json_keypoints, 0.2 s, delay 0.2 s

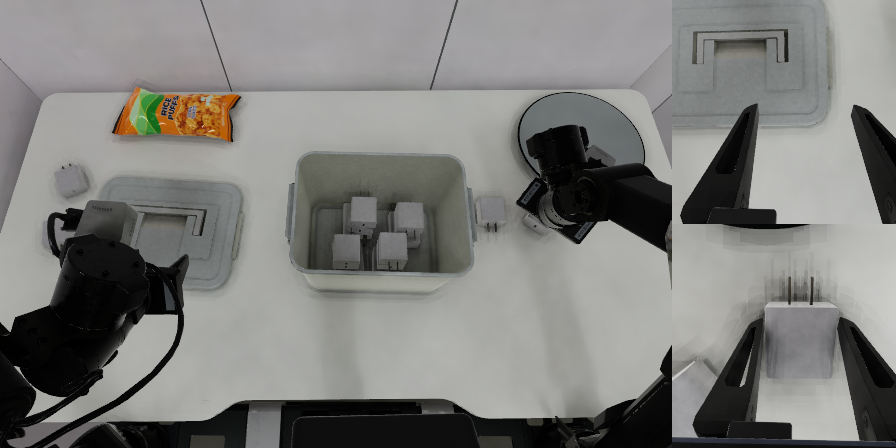R 367 -324 25, 33 -27 -90, -63 -77 0, 48. L 238 247 173, 70 -4 -71, -6 -100 -1, 61. Camera 77 27 673, 38 0 -92, 0 -100 0
{"right": {"points": [327.8, -291.4, 133.8, 388.9, -298.0, 25.2, 346.0, -350.3, 25.3]}, "left": {"points": [153.5, 251.9, 258.8, 235.0, 206.9, 173.0, 240.0, 287.4, 173.4]}}

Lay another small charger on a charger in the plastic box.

{"right": {"points": [324.2, -288.4, 145.4, 379.0, -304.4, 37.6, 351.5, -338.4, 37.5]}, "left": {"points": [153.7, 251.8, 258.9, 235.3, 206.7, 173.2, 240.2, 287.6, 173.6]}}
